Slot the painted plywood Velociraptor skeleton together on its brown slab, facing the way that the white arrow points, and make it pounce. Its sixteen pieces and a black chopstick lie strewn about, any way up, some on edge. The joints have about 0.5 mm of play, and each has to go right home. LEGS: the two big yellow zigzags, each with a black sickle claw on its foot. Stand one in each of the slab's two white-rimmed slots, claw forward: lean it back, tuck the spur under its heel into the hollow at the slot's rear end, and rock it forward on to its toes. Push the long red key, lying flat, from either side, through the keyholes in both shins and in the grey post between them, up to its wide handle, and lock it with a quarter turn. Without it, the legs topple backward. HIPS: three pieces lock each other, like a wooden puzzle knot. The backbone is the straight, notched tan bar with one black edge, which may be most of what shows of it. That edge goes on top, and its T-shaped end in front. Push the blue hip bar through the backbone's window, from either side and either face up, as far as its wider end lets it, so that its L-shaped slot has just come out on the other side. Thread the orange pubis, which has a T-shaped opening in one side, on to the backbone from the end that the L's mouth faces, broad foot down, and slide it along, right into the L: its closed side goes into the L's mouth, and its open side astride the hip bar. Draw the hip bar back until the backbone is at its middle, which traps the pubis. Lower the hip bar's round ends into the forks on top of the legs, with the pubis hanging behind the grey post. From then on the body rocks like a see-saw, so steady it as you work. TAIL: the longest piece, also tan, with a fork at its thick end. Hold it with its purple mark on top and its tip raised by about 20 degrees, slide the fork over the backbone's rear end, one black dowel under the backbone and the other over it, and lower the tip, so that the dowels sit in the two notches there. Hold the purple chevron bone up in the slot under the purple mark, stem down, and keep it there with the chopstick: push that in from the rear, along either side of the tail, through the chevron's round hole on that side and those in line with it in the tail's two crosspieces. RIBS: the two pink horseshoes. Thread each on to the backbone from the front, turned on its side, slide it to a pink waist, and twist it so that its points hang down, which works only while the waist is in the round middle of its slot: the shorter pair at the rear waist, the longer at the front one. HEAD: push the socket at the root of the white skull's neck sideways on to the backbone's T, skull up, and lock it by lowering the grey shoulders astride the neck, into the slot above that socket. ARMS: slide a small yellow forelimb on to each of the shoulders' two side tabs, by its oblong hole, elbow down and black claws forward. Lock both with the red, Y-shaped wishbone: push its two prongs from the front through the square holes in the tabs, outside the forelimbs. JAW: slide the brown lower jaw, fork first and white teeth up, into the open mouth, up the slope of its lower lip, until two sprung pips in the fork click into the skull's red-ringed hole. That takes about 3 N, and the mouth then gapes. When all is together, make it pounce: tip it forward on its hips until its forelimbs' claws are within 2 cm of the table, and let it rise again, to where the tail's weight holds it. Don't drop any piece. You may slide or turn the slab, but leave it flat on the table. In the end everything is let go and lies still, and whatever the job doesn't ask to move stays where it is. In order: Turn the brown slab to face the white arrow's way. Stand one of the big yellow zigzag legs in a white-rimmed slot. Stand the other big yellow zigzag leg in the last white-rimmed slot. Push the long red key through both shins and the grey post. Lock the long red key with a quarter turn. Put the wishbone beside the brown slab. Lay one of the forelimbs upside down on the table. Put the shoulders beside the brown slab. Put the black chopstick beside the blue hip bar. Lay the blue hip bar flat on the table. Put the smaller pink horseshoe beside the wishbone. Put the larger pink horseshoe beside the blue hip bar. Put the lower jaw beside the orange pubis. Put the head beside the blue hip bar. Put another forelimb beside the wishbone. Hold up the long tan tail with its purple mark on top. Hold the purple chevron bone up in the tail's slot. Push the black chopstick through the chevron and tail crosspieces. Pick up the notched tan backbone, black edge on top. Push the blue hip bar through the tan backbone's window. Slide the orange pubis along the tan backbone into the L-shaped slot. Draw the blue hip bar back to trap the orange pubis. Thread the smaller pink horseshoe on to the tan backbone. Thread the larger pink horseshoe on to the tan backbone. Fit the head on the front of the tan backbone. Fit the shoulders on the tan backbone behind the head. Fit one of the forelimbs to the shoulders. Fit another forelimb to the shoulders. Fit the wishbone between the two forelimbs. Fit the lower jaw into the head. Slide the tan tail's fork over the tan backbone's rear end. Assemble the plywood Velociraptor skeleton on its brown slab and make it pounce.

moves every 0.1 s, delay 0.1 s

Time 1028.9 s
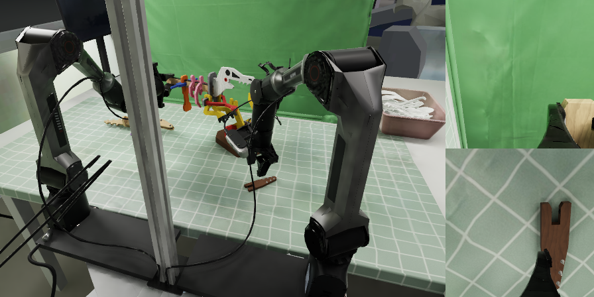C533 R523621412498600503456496590052 L456582489546501589493400505023

R507503498497498497500
R505503498497500498500
R504503498497500498500
R503503499497500499500
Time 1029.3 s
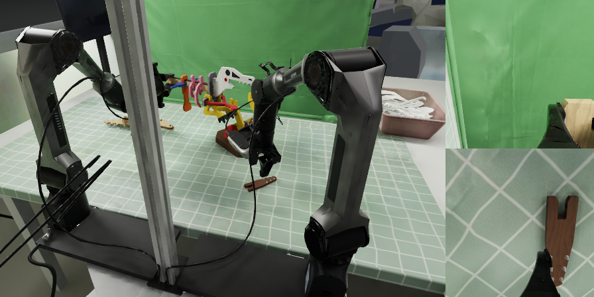C533 R524621411499600502454498589052 L456582489546501589493400505023

R503503499
R503502499
R502501500
hold
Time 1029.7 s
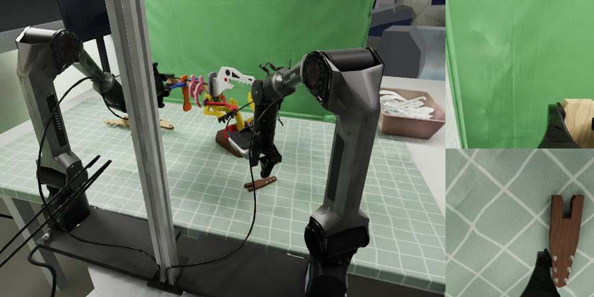C533 R525622411500600500454500589052 L456582489546501589493400505023

hold
hold
hold
R500510499
R500519499
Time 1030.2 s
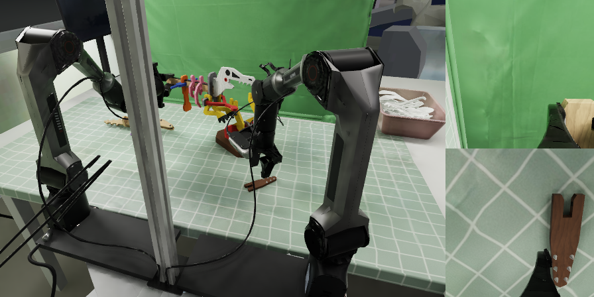C533 R525622411500600499454501589052 L456582489546501589493400505023

R500518499
R499519500
R499517500
R499517500
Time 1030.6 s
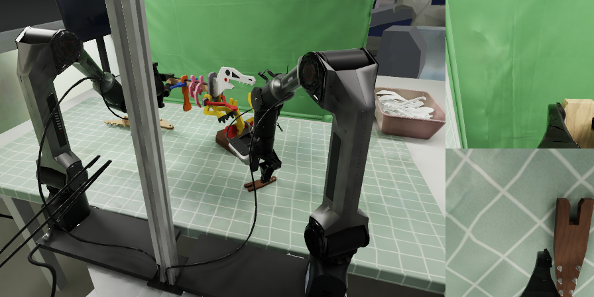C533 R525627411500600499454501589052 L456582489546501589493400505023

R499515499
R499512500
R500511499
R500511499
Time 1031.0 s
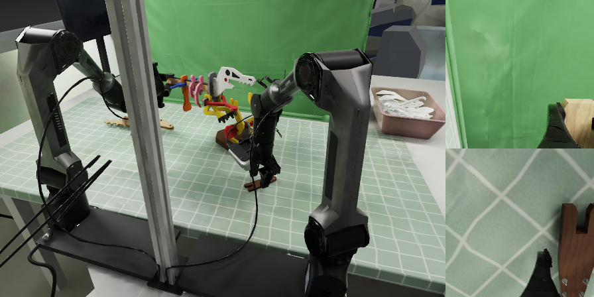C533 R525631411500600499454501589052 L456582489546501589493400505023

R500511499
R500511499
R500509499
R500506499
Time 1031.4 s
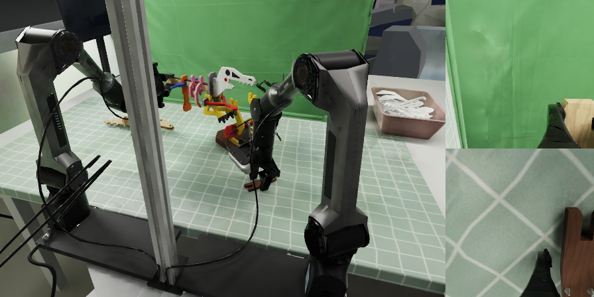C533 R525634411500600499454501589052 L456582489546501589493400505023

R500504499
R500503498
R500502498
R500502498
